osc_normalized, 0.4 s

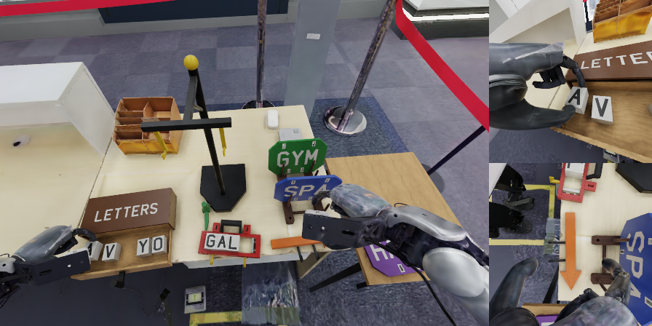R 395 -198 170, 0 32 -95, 100 6 2, 77, tips 72 58 132, 64 161 132, 38 110 68, 21 117 74, -1 120 70. L 381 382 61, 1 -32 -95, -100 -2 0, 33, tips 54 -107 132, 45 -158 139, 17 -115 74, -1 -124 83, -22 -128 77. Camera 227 -36 638, 58 0 -82, -4 -100 -3

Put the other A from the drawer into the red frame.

[0.000, 0.000, 0.000, 0.000, 0.000, 0.000, -0.50, 0.000, 0.000, 0.000, 0.000, 0.000, 0.000, 0.000, 0.000, 0.000, 0.000, 0.000, 0.000, 0.000, 0.000, 0.000, -0.002, 0.004, 0.071, 0.000, 0.000, 0.000, 1.00, 0.000, 0.000, 0.000, 0.000, 0.000, 0.000, 0.000, 0.000, 0.000, 0.000, 0.000, 0.000, 0.000, 0.000, 0.000]
